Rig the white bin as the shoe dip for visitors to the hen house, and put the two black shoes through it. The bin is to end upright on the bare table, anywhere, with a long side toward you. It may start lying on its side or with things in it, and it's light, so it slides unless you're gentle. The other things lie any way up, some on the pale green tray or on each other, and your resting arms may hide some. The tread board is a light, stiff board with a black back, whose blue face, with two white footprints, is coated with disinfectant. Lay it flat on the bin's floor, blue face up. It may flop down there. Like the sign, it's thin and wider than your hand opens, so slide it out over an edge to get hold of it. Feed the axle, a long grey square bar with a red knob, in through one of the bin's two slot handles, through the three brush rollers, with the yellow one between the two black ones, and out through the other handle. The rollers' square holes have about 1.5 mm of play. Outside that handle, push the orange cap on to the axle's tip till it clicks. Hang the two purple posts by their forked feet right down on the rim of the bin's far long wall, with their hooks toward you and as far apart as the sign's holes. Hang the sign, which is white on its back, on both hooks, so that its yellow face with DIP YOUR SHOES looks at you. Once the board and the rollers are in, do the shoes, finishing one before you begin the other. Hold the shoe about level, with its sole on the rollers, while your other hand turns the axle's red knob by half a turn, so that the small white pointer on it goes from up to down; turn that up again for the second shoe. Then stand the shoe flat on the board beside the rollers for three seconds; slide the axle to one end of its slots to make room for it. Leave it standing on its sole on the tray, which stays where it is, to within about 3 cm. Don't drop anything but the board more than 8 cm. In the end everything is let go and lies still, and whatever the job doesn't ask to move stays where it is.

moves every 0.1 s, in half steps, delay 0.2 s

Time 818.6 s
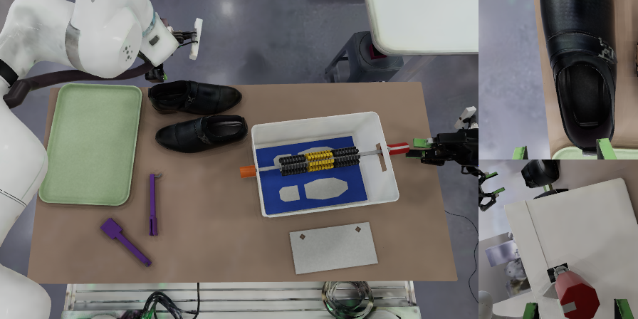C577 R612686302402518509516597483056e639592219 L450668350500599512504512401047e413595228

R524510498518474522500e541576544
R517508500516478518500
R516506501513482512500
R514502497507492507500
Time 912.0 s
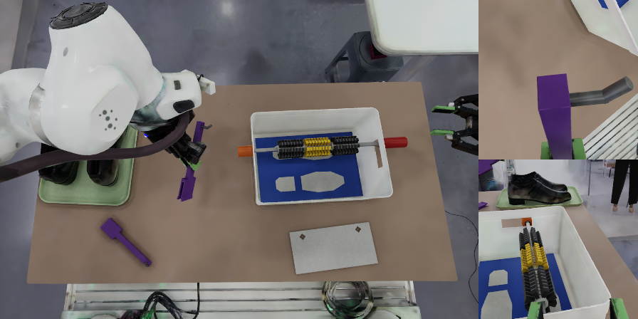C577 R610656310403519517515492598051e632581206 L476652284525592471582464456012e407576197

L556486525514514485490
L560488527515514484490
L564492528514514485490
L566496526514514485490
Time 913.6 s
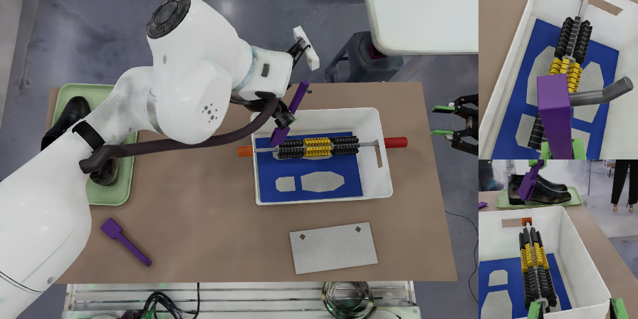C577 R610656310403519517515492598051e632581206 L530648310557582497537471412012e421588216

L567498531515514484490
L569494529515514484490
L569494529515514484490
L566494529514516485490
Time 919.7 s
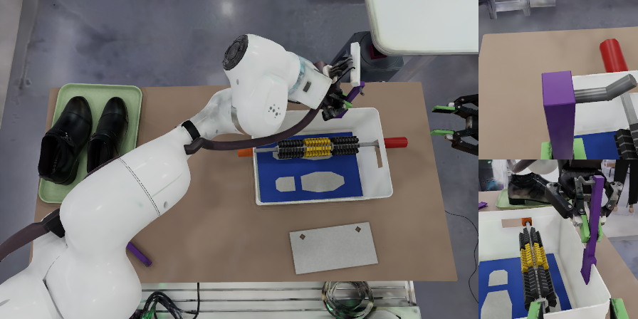C577 R610656310403519517515492598051e632581206 L567668326579562501504496400011e438621236

L455444501501498499515
L428422495499486501506
L418428488497474503500
L434448485499464501500
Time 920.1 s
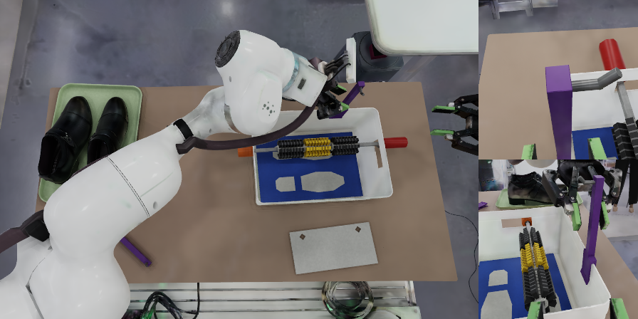C577 R610656310403519517515492598051e632581206 L562662327579562503506496400036e434615234

L447460483499460501500
L452472490499458501500
L452468490499460501500
L453464489499460501500
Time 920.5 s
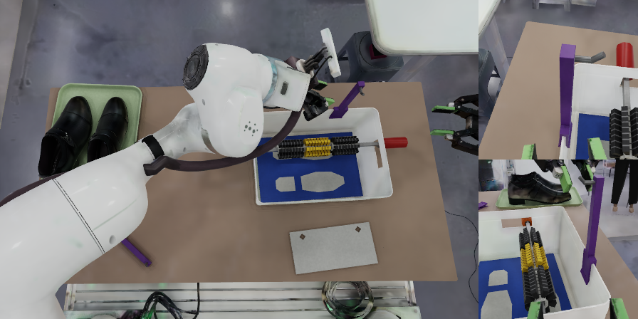C577 R610656310403519517515492598051e632581206 L549652324575563521531494405036e426596224

L452466490497460503500
L453466489499458504500
L450466492499458504500
L447466489497458503500
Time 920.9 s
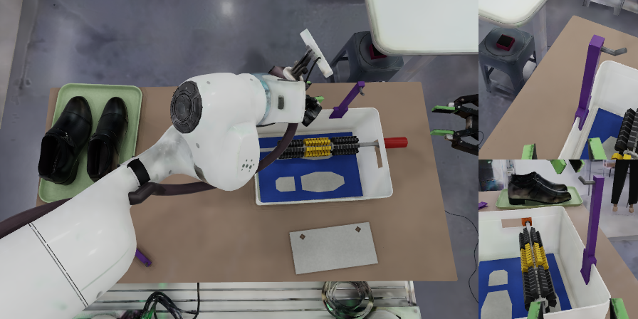C577 R610656310403519517515492598051e632581206 L539646322565564540557493418036e424587212

L447468489497460503500
L447468486500462503500
L466478490501474501500
L461480488499472501500
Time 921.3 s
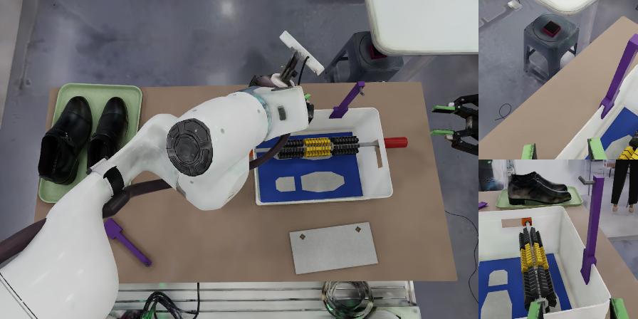C577 R610656310403519517515492598051e632581206 L528640319548567557580493440036e423580200

L449478485497464500500
L434468476499458501500
L431470468499460501500
L430480470499460501500
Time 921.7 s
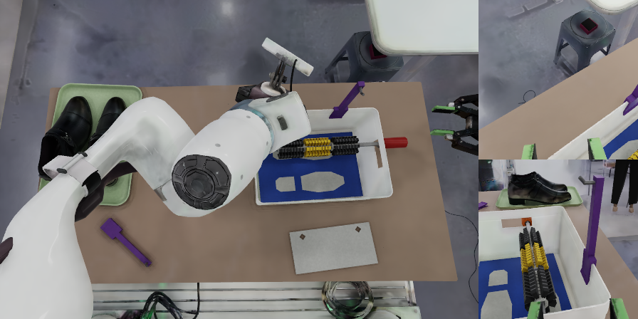C577 R610656310403519517515492598051e632581206 L519637315534568565591493460036e418577194

L458488480501474501500
L458486477501478501500
L445490473499470499500
L445486470500474500500
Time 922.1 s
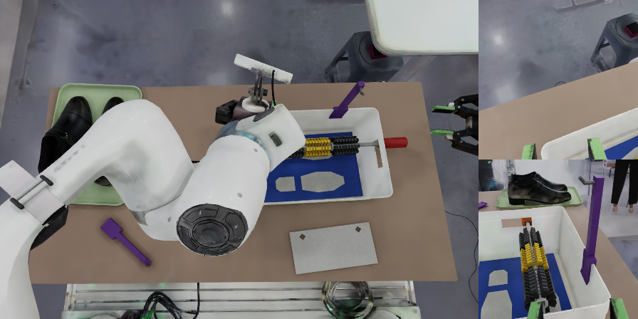C577 R610656310403519517515492598051e632581206 L510635310518569570598494480036e409574188

L449484466500476500500
L444498466497474500500
L439498462499472501500
L439492457500474500500
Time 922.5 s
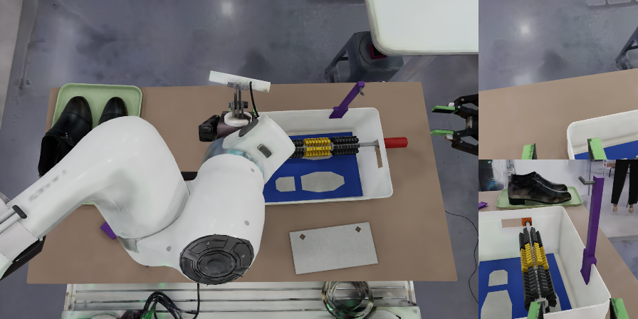C577 R610656310403519517515492598051e632581206 L500634304506570571600495497036e404573185

L437498459500476500500
L438502458500476500500
L455498472501484499500
L457498470503484500500
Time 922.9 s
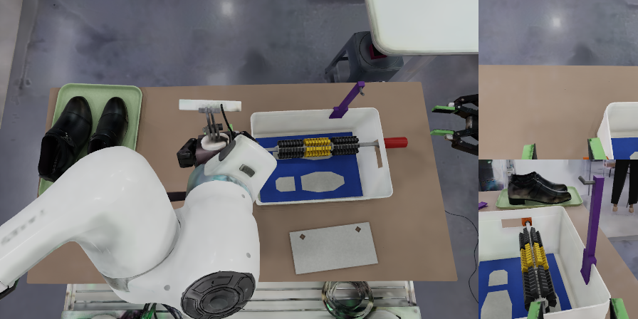C577 R610656310403519517515492598051e632581206 L486635294491571569599496517036e396572180

L448502465501480499500
L436502454500476500500
L457496467500484500500
L458506469500484500500
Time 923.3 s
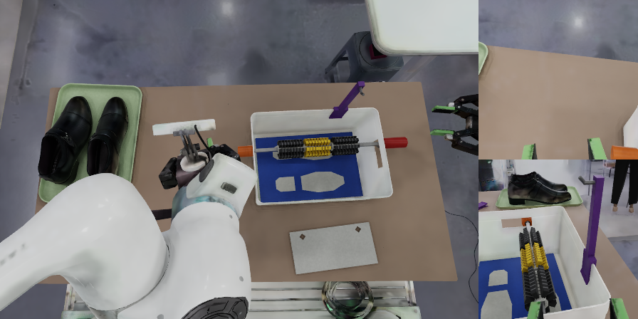C577 R610656310403519517515492598051e632581206 L477637287482571568596497529036e391572176

L454512462500480500500
L442514451500478500500
L459502464500486497500
L461512469500486497500
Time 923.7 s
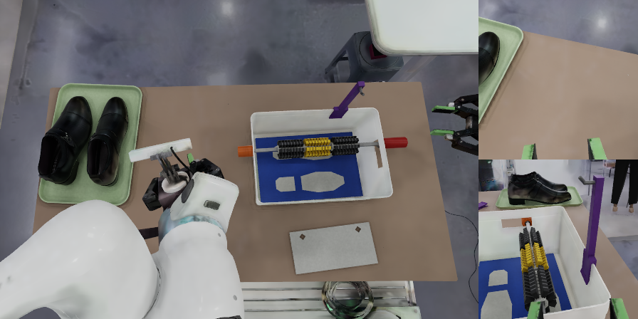C577 R610656310403519517515492598051e632581206 L468640279473571565591498541036e386573173

L456522462499482499500
L450526451500480500500
L466512466501488499500
L467518468500488500500
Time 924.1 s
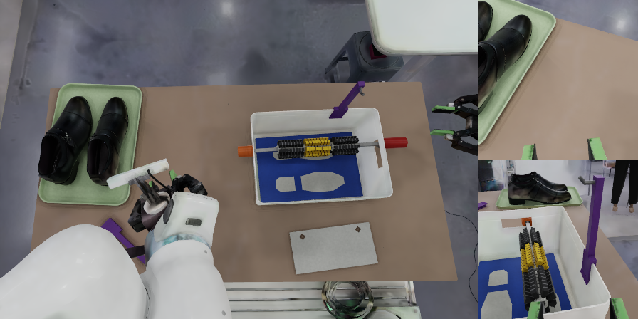C577 R610656310403519517515492598051e632581206 L461644272467572561587498549036e382573170

L462530462500486500500
L458538452500484500500
L471522467501488499500
L472524471500490497500
